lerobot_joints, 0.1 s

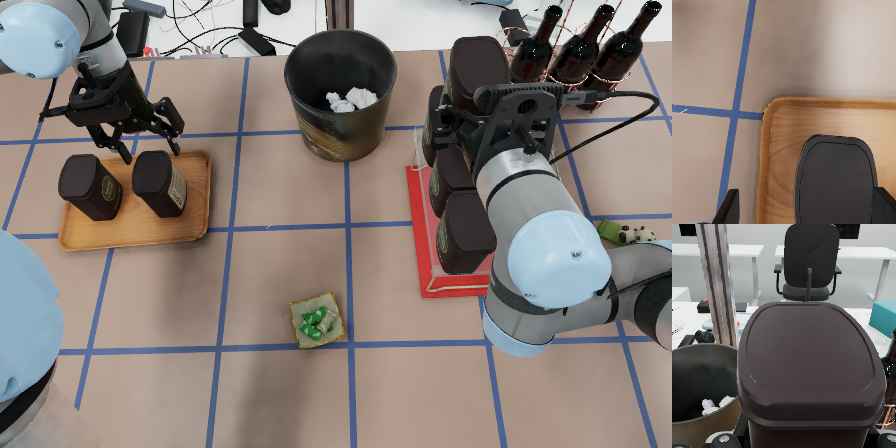R joints 100 -85 128 -201 -99 2, 586 -174 330, 92 2 -38, 3 -100 1, 65. L joints -79 -120 -74 -94 88 184, 624 347 161, -30 -10 -95, -12 99 -7, 87. Camera 183 1 804, 42 3 -91, -1 -100 -4
{"right_j1.pos": 99.8, "right_j2.pos": -85.5, "right_j3.pos": 127.9, "right_j4.pos": -201.1, "right_j5.pos": -98.8, "right_j6.pos": 1.7, "right_grip.pos": 74, "left_j1.pos": -79.5, "left_j2.pos": -120.2, "left_j3.pos": -73.6, "left_j4.pos": -93.8, "left_j5.pos": 88.4, "left_j6.pos": 184.3, "left_grip.pos": 99}

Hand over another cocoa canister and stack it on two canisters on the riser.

{"right_j1.pos": 99.8, "right_j2.pos": -85.5, "right_j3.pos": 127.9, "right_j4.pos": -201.1, "right_j5.pos": -98.8, "right_j6.pos": 1.7, "right_grip.pos": 28, "left_j1.pos": -79.3, "left_j2.pos": -120.8, "left_j3.pos": -74.4, "left_j4.pos": -88.7, "left_j5.pos": 93.3, "left_j6.pos": 188.9, "left_grip.pos": 99}
